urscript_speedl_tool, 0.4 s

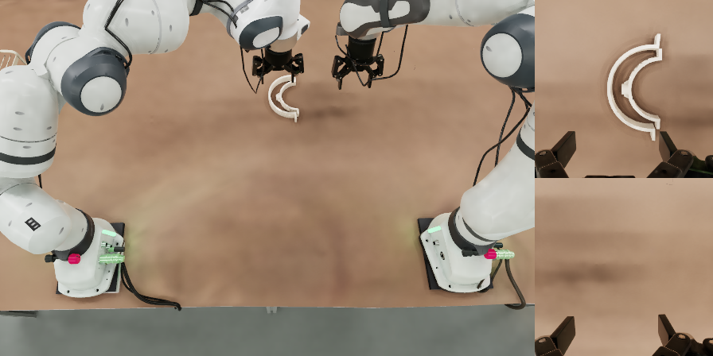R 256 984 715, 1 94 -35, 100 1 6, 88. L 18 959 723, 0 100 1, 100 0 6, 87. Camera 1103, -1 92 39, 100 1 0

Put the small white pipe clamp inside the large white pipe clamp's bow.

speedl(in_tool([0.000, 0.000, 0.000, 0.00, 0.00, 0.00]), a=5) # right
rq_move(1) # right
speedl(in_tool([-0.001, 0.000, -0.001, 0.00, 0.00, 0.00]), a=5) # left
rq_move(1) # left
